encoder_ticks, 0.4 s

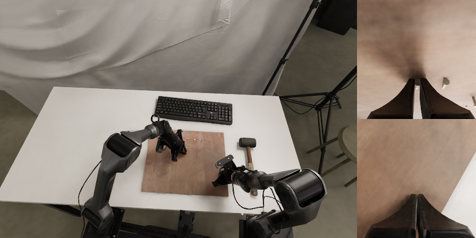R joints 33 93 -14 -8 -12 4, 222 -185 21, 41 24 -88, 51 -86 0, 0. L joints -24 124 -77 -44 44 -82, 322 0 25, -7 -47 -88, 99 -12 -1, 6. Camera -104 15 946, 56 2 -83, 5 -100 1
2420,3101,1889,1952,1914,2089,0,1771,3457,1178,1545,2553,1120,6

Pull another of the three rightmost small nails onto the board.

2415,3118,1905,1950,1947,2091,0,1771,3465,1170,1547,2566,1118,0
